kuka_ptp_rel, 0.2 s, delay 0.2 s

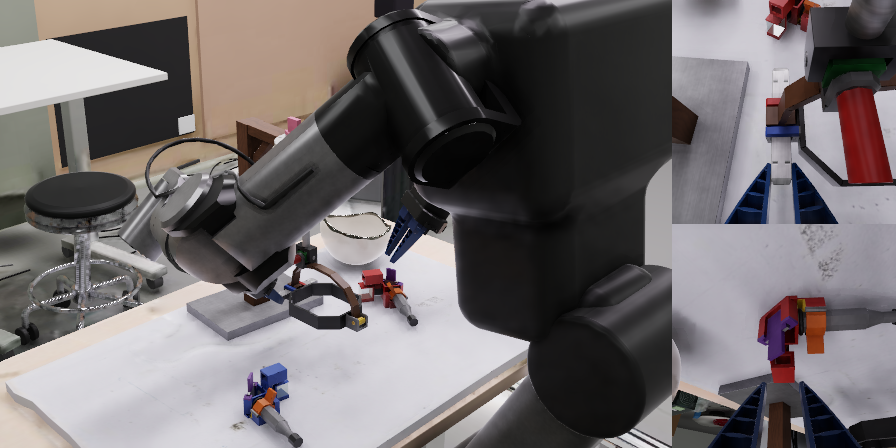R joints -31 -68 48 -95 95 -38 -128, 397 -216 90, 30 45 -84, -85 53 -2, 25. L joints -45 31 -36 -61 -89 -66 -10, 418 42 89, 0 -71 -71, -100 0 0, 14. Camera -554 884 768, 65 -65 -40, -71 -70 0

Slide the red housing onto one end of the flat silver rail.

R: PTP_REL {A1 -0.52, A2 1.71, A3 0.22, A4 2.07, A5 -0.31, A6 -0.40, A7 -1.65}
R: GRIP(39.5)
L: GRIP(0.0)
